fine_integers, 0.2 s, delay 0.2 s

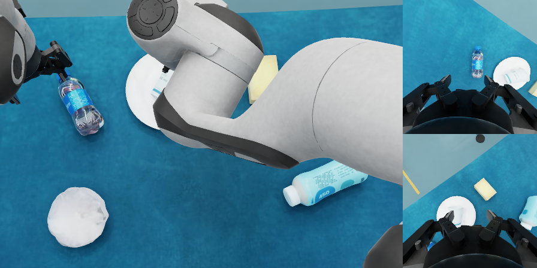R 545 -38 177, 25 -22 -94, -66 -75 1, 84. L 524 267 186, 1 1 -100, 40 -92 0, 85. Camera 130 8 995, 32 -3 -95, -10 -99 0
54502,-3835,17674,27920,-10442,4711,8418,52436,26694,18645,-30724,-6414,-179,8461

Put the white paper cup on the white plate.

53587,-4876,18723,27966,-10447,4651,8403,52441,26692,18646,-30720,-6417,-175,8463
